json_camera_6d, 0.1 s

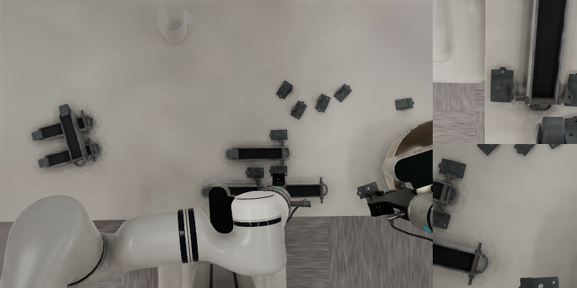R 317 105 590, -1 2 100, 95 -31 1, 14. L 145 105 658, 30 2 95, -4 -100 4, 30. Camera 720, 0 -3 -100
{"right": {"position": [0.317, 0.105, 0.590], "rotation": [-0.313, -0.950, 0.014, 0.950, -0.313, 0.013], "gripper": 0.014}, "left": {"position": [0.145, 0.105, 0.658], "rotation": [-0.954, 0.049, 0.297, -0.039, -0.999, 0.038], "gripper": 0.030}}

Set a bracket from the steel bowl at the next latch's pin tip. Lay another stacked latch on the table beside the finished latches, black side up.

{"right": {"position": [0.298, 0.114, 0.606], "rotation": [-0.167, -0.986, 0.024, 0.986, -0.167, 0.012], "gripper": 0.000}, "left": {"position": [0.171, 0.110, 0.675], "rotation": [-0.952, 0.028, 0.306, -0.022, -0.999, 0.023], "gripper": 0.000}}
